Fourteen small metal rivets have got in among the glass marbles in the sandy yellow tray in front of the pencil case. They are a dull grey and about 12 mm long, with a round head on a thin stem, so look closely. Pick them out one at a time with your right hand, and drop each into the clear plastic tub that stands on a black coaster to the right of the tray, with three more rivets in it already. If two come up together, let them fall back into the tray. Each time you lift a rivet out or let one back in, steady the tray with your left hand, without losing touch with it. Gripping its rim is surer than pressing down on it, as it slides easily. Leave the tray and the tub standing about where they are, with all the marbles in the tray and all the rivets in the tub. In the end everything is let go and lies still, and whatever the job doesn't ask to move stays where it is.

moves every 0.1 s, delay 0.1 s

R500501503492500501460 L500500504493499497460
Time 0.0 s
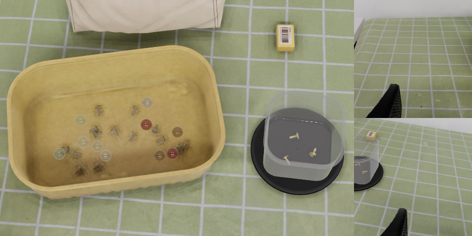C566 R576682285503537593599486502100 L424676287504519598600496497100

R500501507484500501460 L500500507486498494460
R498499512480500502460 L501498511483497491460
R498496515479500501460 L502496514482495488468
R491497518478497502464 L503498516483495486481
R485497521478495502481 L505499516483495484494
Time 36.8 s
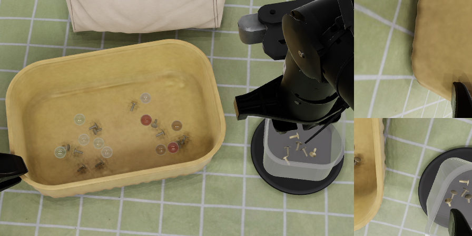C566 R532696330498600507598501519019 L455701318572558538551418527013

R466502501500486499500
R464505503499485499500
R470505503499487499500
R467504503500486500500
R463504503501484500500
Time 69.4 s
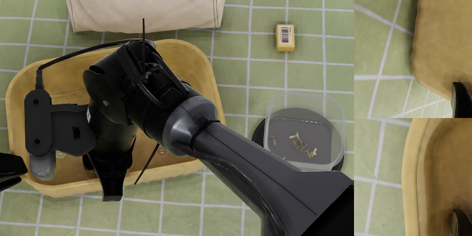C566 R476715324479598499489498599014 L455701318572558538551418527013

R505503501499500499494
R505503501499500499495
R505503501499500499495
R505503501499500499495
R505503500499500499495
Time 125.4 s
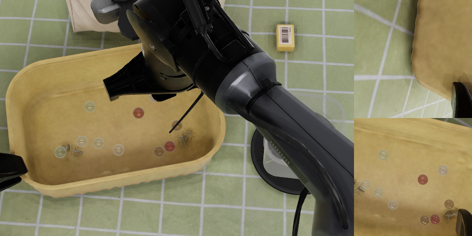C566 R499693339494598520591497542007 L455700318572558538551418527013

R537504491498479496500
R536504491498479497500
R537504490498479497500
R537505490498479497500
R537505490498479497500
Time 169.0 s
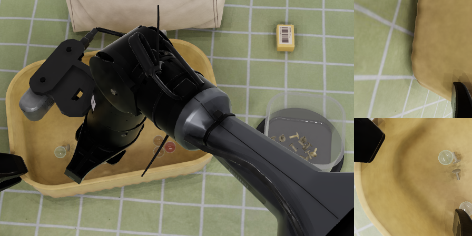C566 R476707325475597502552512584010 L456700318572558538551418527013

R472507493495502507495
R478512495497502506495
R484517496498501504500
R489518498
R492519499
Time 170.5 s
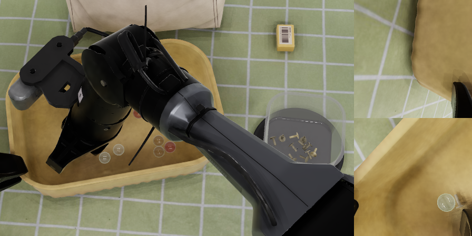C566 R470714330469595500555518582000 L456700318572558538551418527013

R499501508
R498500503
R497489500502496500500
R496478499504494500500
R500475500508489497523
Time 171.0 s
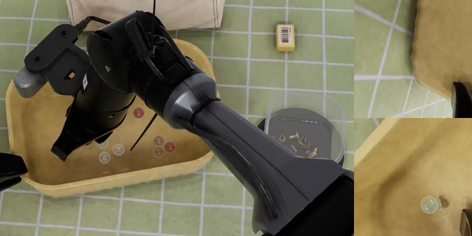C566 R471713333469595499554518582000 L456700318572558538551418527013

R503476500511485495523
R504484501511485495514
R504491500509487496500
R505498499508490497500
R505501500507490497500
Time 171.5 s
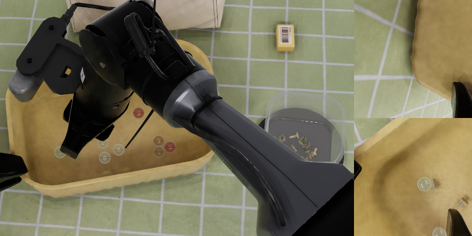C566 R474706333475597505541506591022 L456700318572558538551418527013

R502501502506493499500
R498499502505495500500
R496498502503497501500
R494498501503498502500
R494498500502498502500
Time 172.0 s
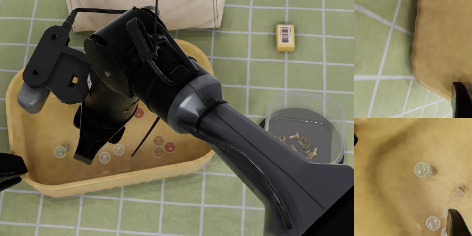C566 R477707333478597508535501594022 L456700318572558538551418527013

R494498501
R495499500
R496499500
R497499500
hold
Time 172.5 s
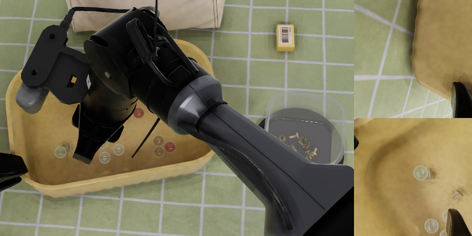C566 R476707334477597509534500594022 L456700318572558538551418527013

hold
hold
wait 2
R496502502500508500495
R492505503500515500495
R492508504499518500500
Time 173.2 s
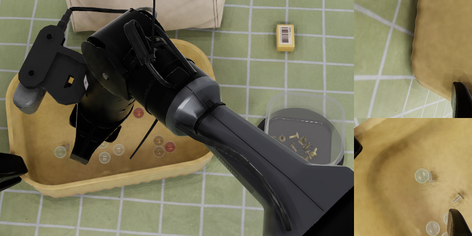C566 R475706334476597509534499594021 L456700318572558538551418527013

R494512502499518500500
R498517501499512499500
R500521502500507499500
R502524502500503499500
R502527501
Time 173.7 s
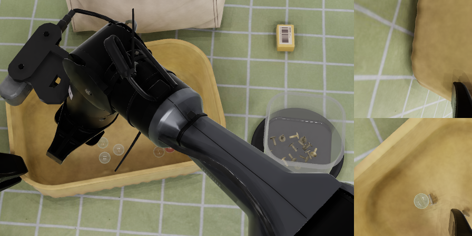C566 R471709335477596515552499586018 L456700318572558538551418527013

R503521500499501498495
R503515499499501498495
R503510499499501498492
R503508499499501498493
R504508499499501498495
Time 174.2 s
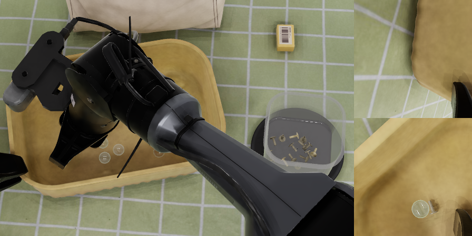C566 R471714335477596515552499586008 L456700318572558538551418527013

R504507499499501498495
R503507499
R503506499
R502503499
R502502499
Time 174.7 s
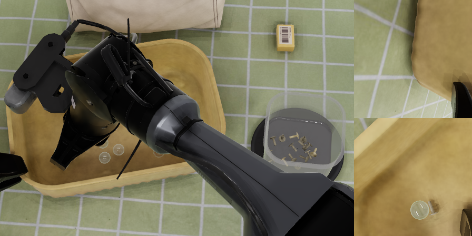C566 R472715335478596515552499585000 L456700318572558538551418527013

R502496499
R502491498
R504470498
R505449498
R518435499
R530429500502500503500
R526450503502500503500
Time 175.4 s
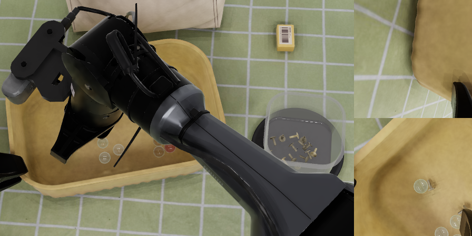C566 R474706333481597512552500585000 L456700318572558538551418527013

R516474502
R506492499
R501497496
R500495497
R499493498
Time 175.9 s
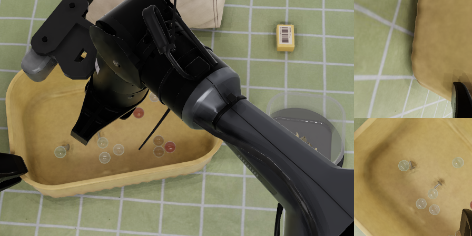C566 R481695334479597515553498585000 L456700318572558538551418527013

R499494499
R499495500
R500496501
R500497501
R500497502
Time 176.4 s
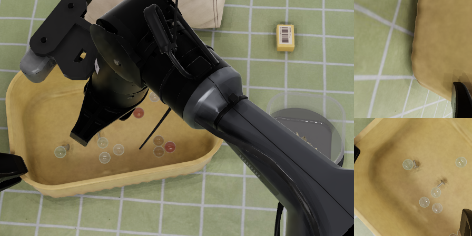C566 R480693333478597514552499585000 L456700318572558538551418527013

hold
hold
hold
hold
hold
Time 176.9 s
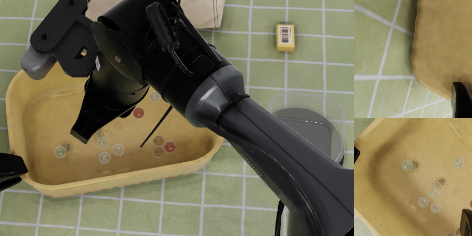C566 R480693334478596514553499585000 L456700318572558538551418527013

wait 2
R500502499
R500507499499507499520
R499511498499514499520
R498515497498519499513
R498518497498521498500
R498520498498521498500
R498520499499521498500
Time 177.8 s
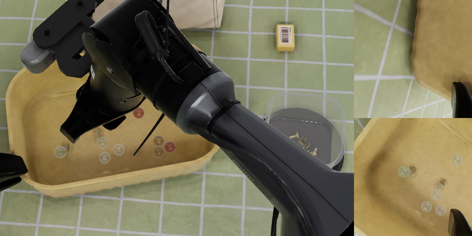C566 R480696333482597516568501573019 L456700318572558538551418527013

R499519500499521498500
R499517500499520498500
R499512501500515499500
R499509500501510499500
R499508500501507499500
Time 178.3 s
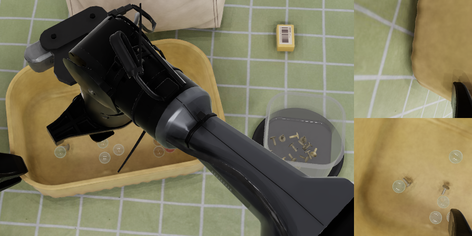C566 R480702333488598517585501553019 L456700318572558538551418527013

R499510500501506499500
R499512500500506499500
R499513500500505499500
R498511500501504499500
R498507500
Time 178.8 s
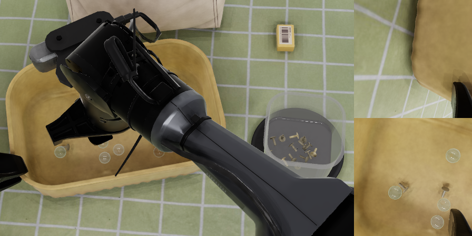C566 R480705333491598517589500546019 L456700318572558538551418527013

R498504501
R499504500
R499504500
R499504500
R499502500
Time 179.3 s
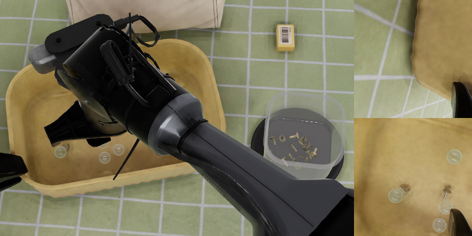C566 R480706333491598518589500545019 L456700318572558538551418527013

hold
hold
hold
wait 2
R495504502
R489506504
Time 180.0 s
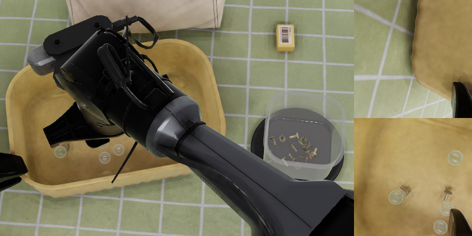C566 R479706333492598519589499545019 L456700318572558538551418527013

R487506504
R489504502
R494507501
R498512500
R499515501
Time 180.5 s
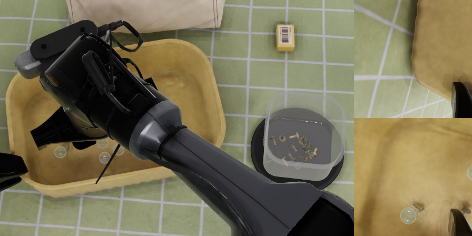C566 R475711334492598518589499545019 L456700318572558538551418527013

R499516502
R499511502500500500495
R500505501500500500495
R500502501500500500492
R499503500500500500493
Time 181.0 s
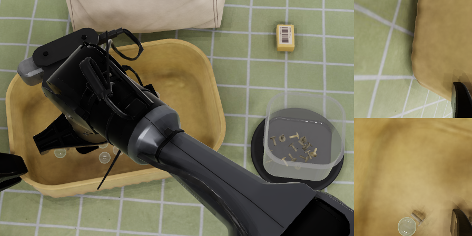C566 R475715334492598519589499545014 L456700318572558538551418527013

R500503500499500500494
R500502500499500500495
R500502499499500500495
R500502499499500500495
R500502499499500500495
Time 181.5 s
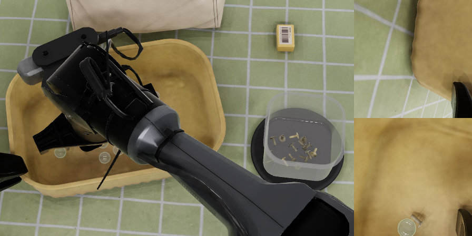C566 R475715334492598519589499545007 L456700318572558538551418527013

R500497499499500500506
R501491499
R503470499501500501500
R506449498502500502500
R519434499503500503500
R531427500504500504500
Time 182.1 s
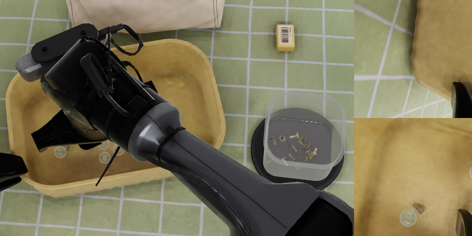C566 R476709333492598519589499545007 L456700318572558538551418527013

R527448501503500503500
R517472502
R506488500
R502493498
R501492499
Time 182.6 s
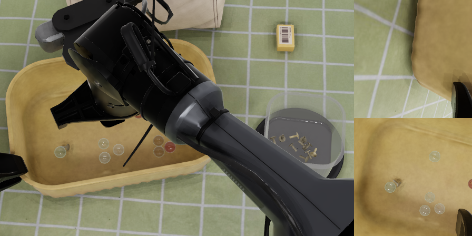C566 R483695334490597521590500544007 L456700318572558538551418527013

R501492499
R501492500
R501494500
R500496500
hold
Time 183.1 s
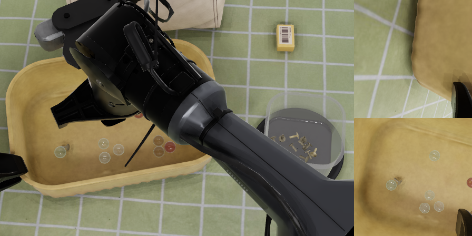C566 R483693333489597521589500545007 L456700318572558538551418527013

hold
hold
R515501500499498498500
R530501499498495497500
R532501500499495498500
R534501501499494498500
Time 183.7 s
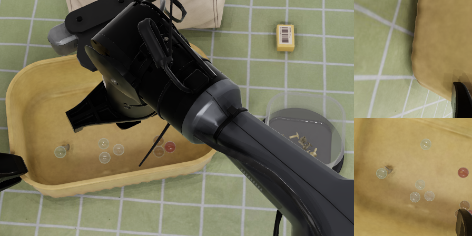C566 R487693332491598519588499547007 L456700318572558538551418527013

R536501501499493498500
R536502500499493498500
R539502500499493498500
R540502500499493497500
R538501499499493497500
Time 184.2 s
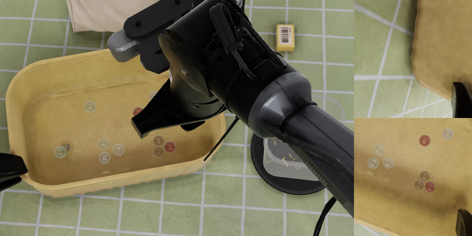C566 R505693331493599515583497555007 L456700318572558538551418527013

R539501499498492497500
R540501499498492498500
R538502500498492498500
R539504500499493497500
R539507499499492497500
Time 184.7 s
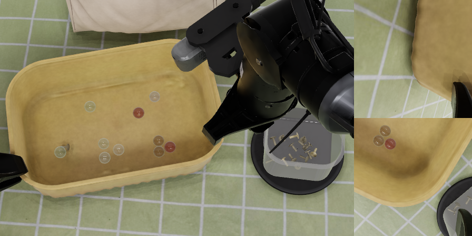C566 R522693330496599511577496564007 L456700318572558538551418527013

R536508499499493497500
R527517500499494498500
R519525501499495499500
R509527502500497499500
R504526502
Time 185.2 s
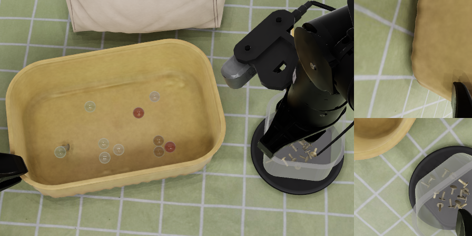C566 R535698328498600508571496570007 L456700318572558538551418527013

R500521502500499500514
R500516501499500500505
R500507501
R501501501
R493485501
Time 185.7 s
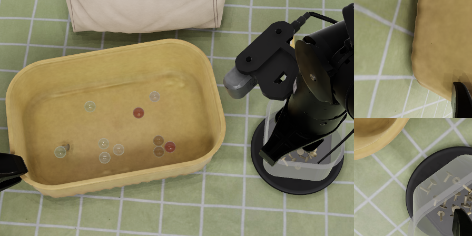C566 R535703329498600509570496571012 L456700318572558538551418527013

R485470501499499500500
R471473500500496503495
R460482499500492506495
R456492499500491508495
R454498501499490508495
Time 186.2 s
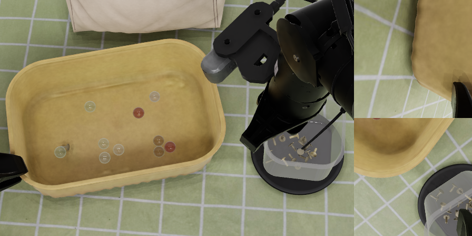C566 R526695330493599509567498574003 L456700318572558538551418527013

R454502501499489508500
R455503500499489507500
R454502500499489507500
R453501500499489508500
R455501500499490508506
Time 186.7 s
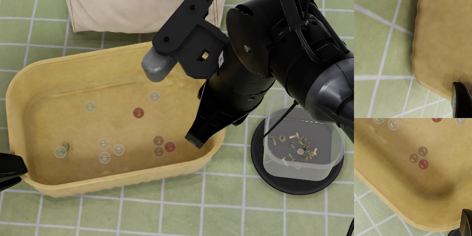C566 R508694332481598508556504583000 L456700318572558538551418527013

R454501500499489508500
R454501500499489508500
R455501499499489507500
R454502498499489507500
R454502498499489508500
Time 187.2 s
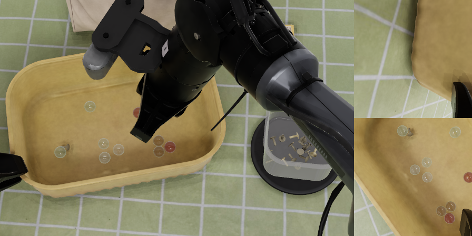C566 R492694333469595506544509589000 L456700318572558538551418527013

R455501498499489508500
R455505498500491507500
R457509498500492506500
R462512499500494505500
R472510497500496503500
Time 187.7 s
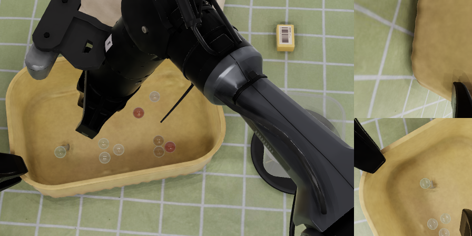C566 R473695335458591502530512595000 L456700318572558538551418527013

R482513497499497501500
R488515498
R491517499
R492517498
R492514498
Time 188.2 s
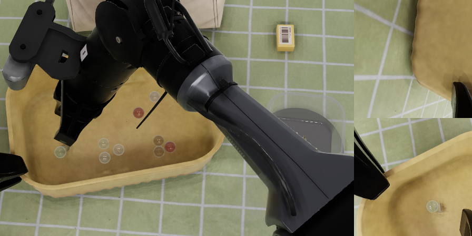C566 R467701334457590500527512596000 L456700318572558538551418527013

R492510499499500500500
R491509500
R492510499
R494511498
R495508498
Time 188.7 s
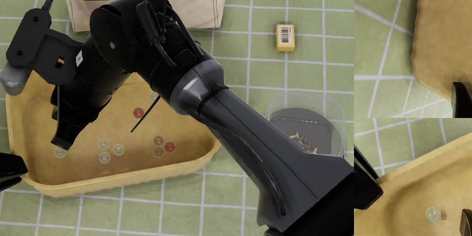C566 R465704335458591500526513596000 L456700318572558538551418527013

R495505498
R495503499
R496502499
R496502499
R497502499
